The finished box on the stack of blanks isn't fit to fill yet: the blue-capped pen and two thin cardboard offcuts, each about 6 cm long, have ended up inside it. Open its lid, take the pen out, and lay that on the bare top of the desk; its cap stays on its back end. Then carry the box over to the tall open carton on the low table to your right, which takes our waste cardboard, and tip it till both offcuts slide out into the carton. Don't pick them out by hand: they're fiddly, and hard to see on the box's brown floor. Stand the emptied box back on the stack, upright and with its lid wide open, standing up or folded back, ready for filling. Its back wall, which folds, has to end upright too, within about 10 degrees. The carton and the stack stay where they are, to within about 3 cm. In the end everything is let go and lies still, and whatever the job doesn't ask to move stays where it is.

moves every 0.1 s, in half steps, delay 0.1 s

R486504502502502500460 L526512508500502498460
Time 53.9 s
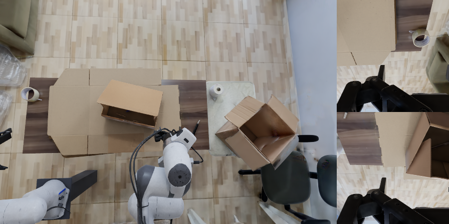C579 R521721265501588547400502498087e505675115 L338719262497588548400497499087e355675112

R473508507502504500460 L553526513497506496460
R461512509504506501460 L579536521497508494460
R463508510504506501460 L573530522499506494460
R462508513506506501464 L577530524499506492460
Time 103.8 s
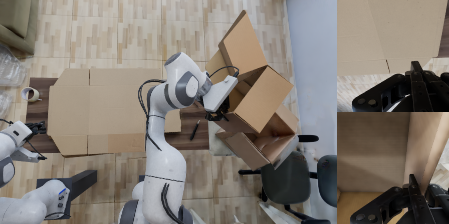C579 R577686272571552452440509421010e503649189 L372736271510590544401506510000e348663126

R428528516517486530491
R425534514517486532491
R431536512517486530491
R430542508517486530491
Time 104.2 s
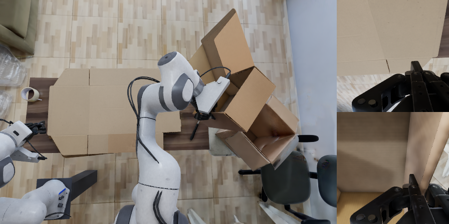C579 R564691274562567459442504418010e501649186 L372736271510590544401506510000e348663126

R428548506519486529491
R431550501519488529491
R429552500519488529491
R429556498519488529491
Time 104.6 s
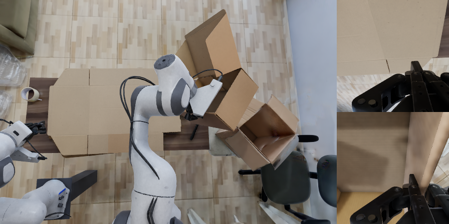C579 R552697276551579467446500416010e498648181 L372736271510590544401506510000e348663126

R429558498519488527491
R429562498519488527491
R428564496519488529491
R428566496519488529491
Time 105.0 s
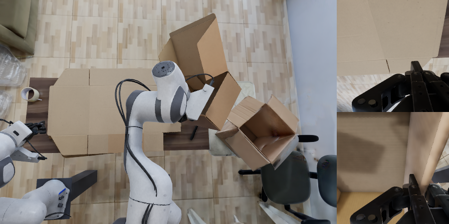C579 R539707276537589475451496413010e495649176 L372736271510590544401506510000e348663126

R430566495521490529491
R430568495521490529491
R430568493521490529491
R452550494517492519491
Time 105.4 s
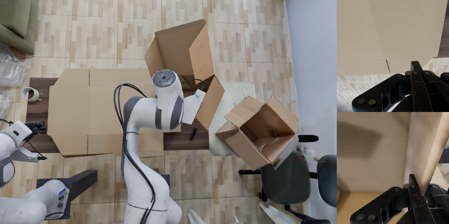C579 R527716276522596482456493410010e494649171 L372736271510590544401506510000e348663126

R452550494517494519491
R445554497520494523491
R435562499521492529491
R453548498517494519491
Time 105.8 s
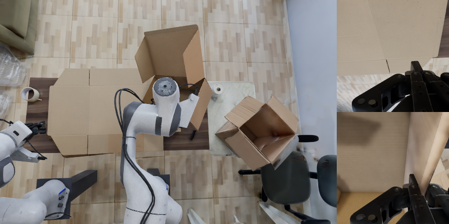C579 R518723276510599487460493409010e493649167 L372736271510590544401506510000e348663126

R453548496518494521491
R445552497520494523491
R435560499521494529491
R455546497517496519491
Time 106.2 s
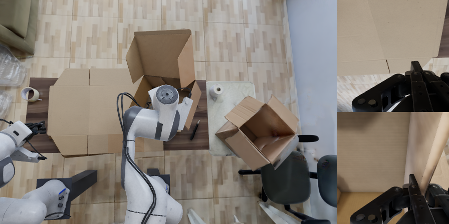C579 R509731276498600492465492407010e494650164 L372736271510590544401506510000e348663126

R453548498518496521491
R447550499520496523491
R435558501523496529491
R455544497519498519491
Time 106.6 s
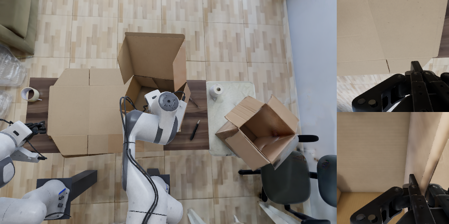C579 R500738276485599497469492405010e495650161 L372736271510590544401506510000e348663126

R455546495518498521491
R451548498520498523491
R439556500521496529491
R459544499517498519491
